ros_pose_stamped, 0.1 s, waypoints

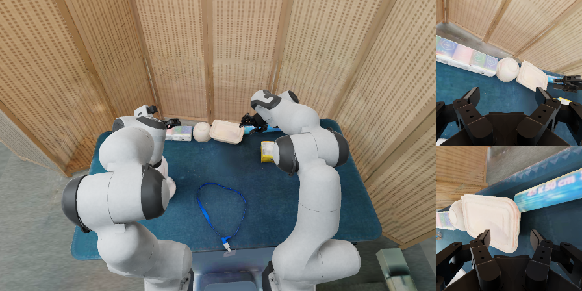R 695 -96 102, 11 56 -82, -16 -81 -57, 61. L 575 263 262, 59 -38 -71, 7 -86 51, 85. Camera -176 32 1198, 57 1 -82, 1 -100 -1
right_pose: {position: {x: 0.6952, y: -0.0964, z: 0.1018}, orientation: {x: -0.950, y: 0.094, z: -0.028, w: 0.297}}
right_gripper: {position: 0.0610}
left_pose: {position: {x: 0.5749, y: 0.2629, z: 0.2615}, orientation: {x: 0.919, y: 0.113, z: 0.291, w: 0.241}}
left_gripper: {position: 0.0849}

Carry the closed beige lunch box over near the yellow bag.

right_pose: {position: {x: 0.6967, y: -0.0966, z: 0.1022}, orientation: {x: -0.950, y: 0.096, z: -0.028, w: 0.297}}
left_pose: {position: {x: 0.5760, y: 0.2528, z: 0.2614}, orientation: {x: 0.920, y: 0.138, z: 0.278, w: 0.240}}
